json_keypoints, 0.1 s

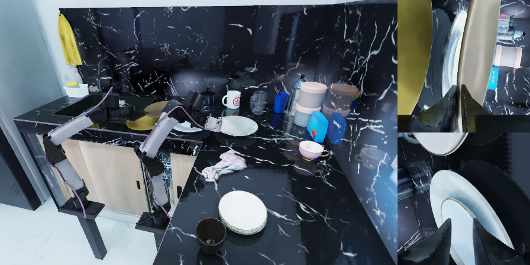R 279 -392 78, 71 -40 -58, -57 17 -81, 19. L 319 -60 84, 83 -52 -22, 15 -18 97, 4. Camera -626 -579 549, 85 20 -49, 23 -97 0
{"right": {"points": [194.4, -343.8, 147.6, 290.2, -395.4, 93.6, 268.5, -388.9, 62.5]}, "left": {"points": [219.4, 2.0, 110.8, 320.4, -61.9, 95.5, 316.8, -57.6, 72.3]}}

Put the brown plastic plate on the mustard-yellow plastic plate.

{"right": {"points": [185.7, -285.6, 146.8, 288.6, -320.4, 91.3, 261.7, -316.6, 56.5]}, "left": {"points": [191.9, 63.9, 104.1, 295.7, 8.6, 78.2, 291.4, 13.0, 59.2]}}
